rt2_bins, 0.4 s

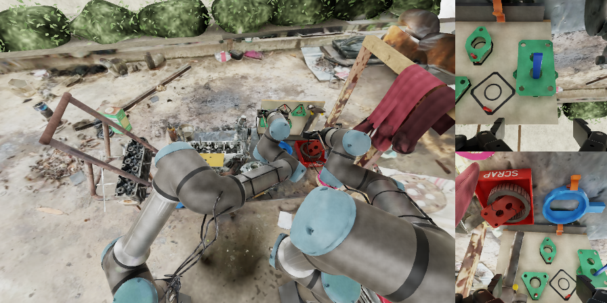R 558 -419 271, 77 -7 -64, 9 100 0, 88. L 743 -251 274, 90 -14 -41, 16 99 0, 82. Camera -43 26 924, 63 -4 -77, -8 -100 -2

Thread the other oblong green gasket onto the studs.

0 128 128 128 128 128 128 0 128 128 115 128 129 128 2
